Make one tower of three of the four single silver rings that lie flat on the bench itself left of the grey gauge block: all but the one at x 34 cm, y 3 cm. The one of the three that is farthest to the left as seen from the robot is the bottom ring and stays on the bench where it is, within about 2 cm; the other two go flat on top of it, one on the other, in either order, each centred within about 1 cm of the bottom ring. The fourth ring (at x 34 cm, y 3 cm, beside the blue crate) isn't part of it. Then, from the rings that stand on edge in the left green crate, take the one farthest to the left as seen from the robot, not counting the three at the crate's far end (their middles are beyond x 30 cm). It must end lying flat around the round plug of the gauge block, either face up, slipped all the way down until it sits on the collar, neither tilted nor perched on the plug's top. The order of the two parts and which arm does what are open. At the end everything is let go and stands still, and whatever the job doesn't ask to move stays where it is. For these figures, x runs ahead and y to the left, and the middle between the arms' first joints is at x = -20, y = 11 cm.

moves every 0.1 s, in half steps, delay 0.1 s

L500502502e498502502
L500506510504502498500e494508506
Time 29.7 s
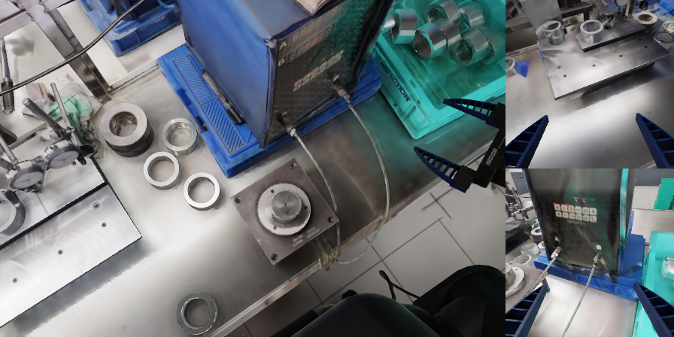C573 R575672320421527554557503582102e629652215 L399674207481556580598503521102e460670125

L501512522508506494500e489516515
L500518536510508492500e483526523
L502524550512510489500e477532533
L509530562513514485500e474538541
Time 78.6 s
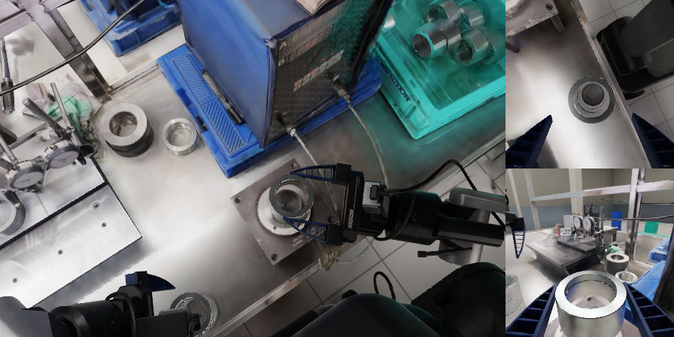C573 R514683291402502517517501598076e636645253 L467691241541591508518500402093e408628178

R498496498
R498494498
R498494498
R498496496
R498496496
R498498496
R498502496
R498504496
R498504496
R498502496
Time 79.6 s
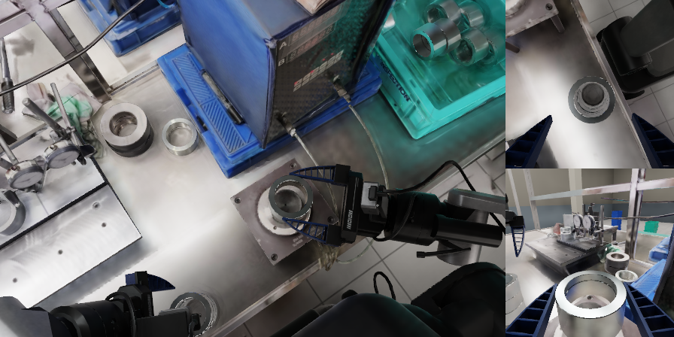C573 R514684291402502518518501598076e636646253 L467691241541591508518500402093e408628178

R498502496
R496504496
R496502496
R498498496
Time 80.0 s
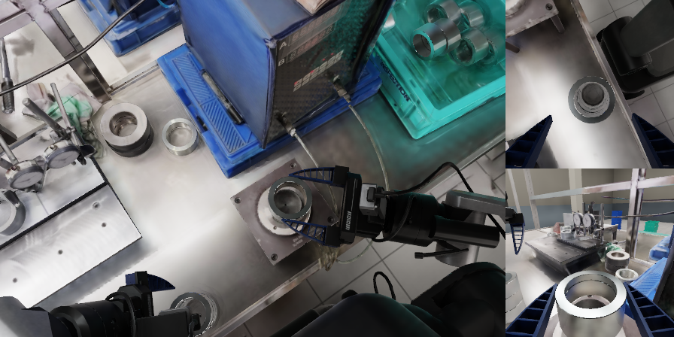C573 R514686291402502518518501598076e635647253 L467691241541591508518500402093e408628178

R498496496
R498494496
R498494496
R498494496
R498494496
R500494496
R500496498
hold
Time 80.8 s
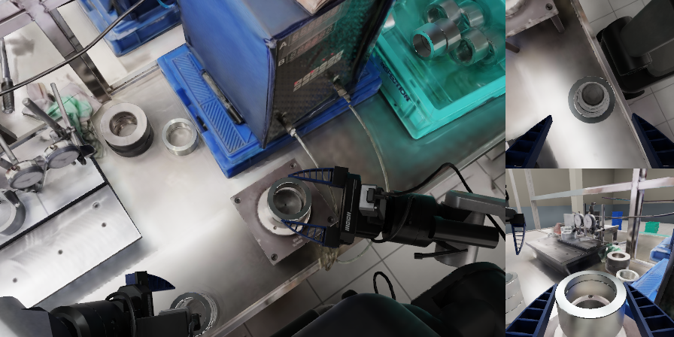C573 R514685290402501517517501598076e635647253 L467691241541591508518500402093e408628178

hold
R498502500
R498506498
R496508500
R496506500
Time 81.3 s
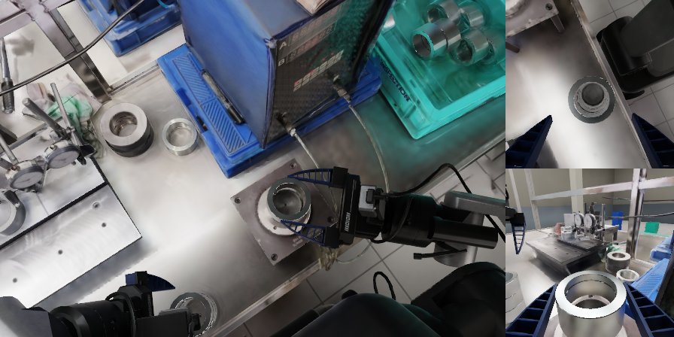C573 R513686290402501517517501599076e635648253 L467691241541591508518500402093e408628178

R498506500
R500508500
R500508500
R498508500
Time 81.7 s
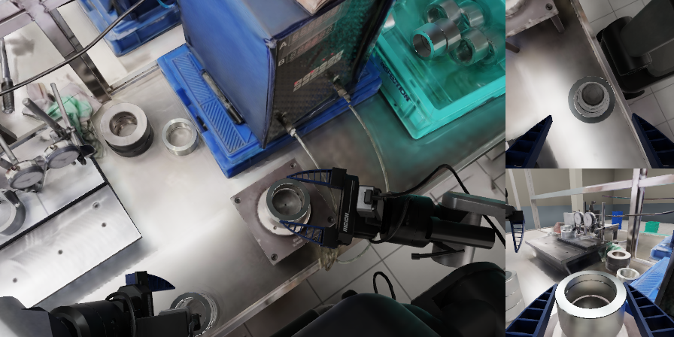C573 R513688290402501517517500598076e635649253 L467691241541591508518500402093e408628178

R498508500
R500508498
R500506498
R500508500
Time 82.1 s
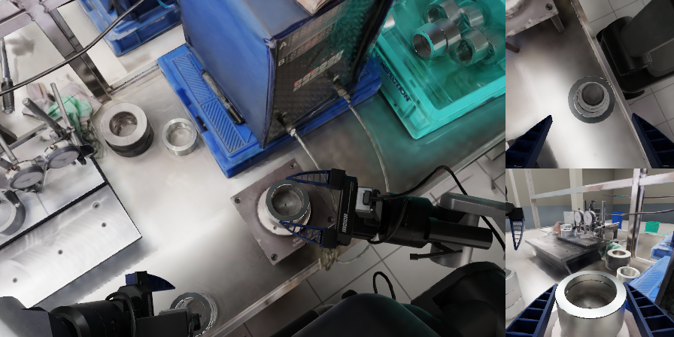C573 R513689290402501517517501598076e634650253 L467691241541591508518500402093e408628178

R498508500
R500508500
R500506500
R500504500
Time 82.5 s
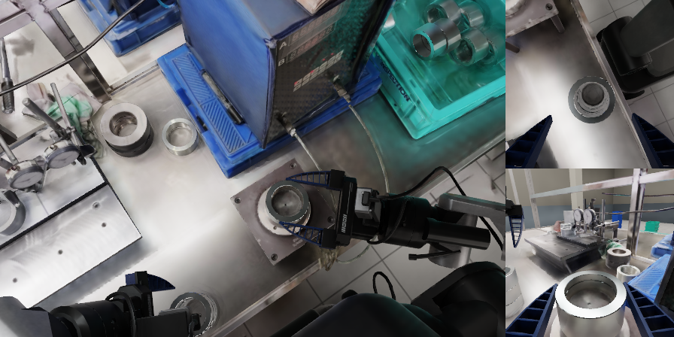C573 R513691290402501517517501598076e634651253 L467691241541591508518500402093e408628178

R498504498
R498506498
R500508500
R500508500
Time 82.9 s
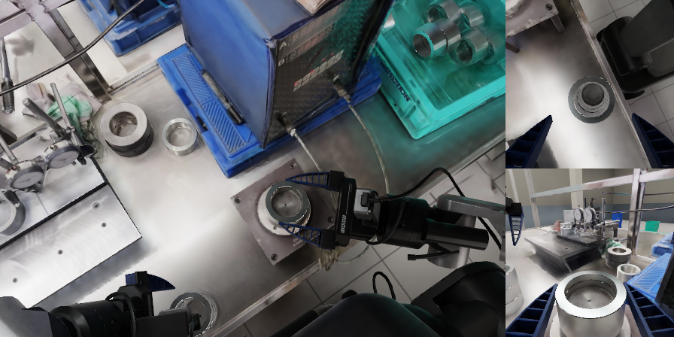C573 R513692290402501517517501598076e634652253 L467691241541591508518500402093e408628178

R500508500
R498508498
R498508498
R500508500
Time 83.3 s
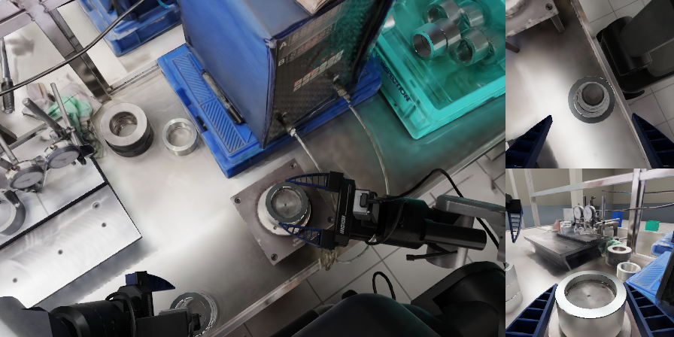C573 R513694290402501517517501598076e633653253 L467691241541591508518500402093e408628178

R500506500
R500508500
R498508498
R498508500
